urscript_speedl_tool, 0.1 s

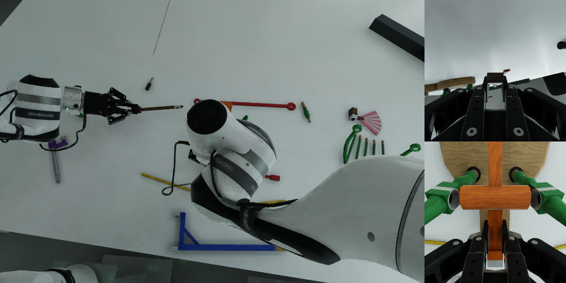R 8 664 254, 3 99 13, 98 -1 -21, 17. L -277 698 483, 86 48 17, -10 -18 98, 22. Camera 756, 1 89 45, 100 -1 0

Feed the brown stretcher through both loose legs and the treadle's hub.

speedl(in_tool([0.000, 0.000, 0.000, 0.00, 0.00, 0.00]), a=5) # right
rq_move(255) # right
speedl(in_tool([-0.067, -0.105, -0.024, 0.00, -0.10, 0.51]), a=5) # left
rq_move(254) # left
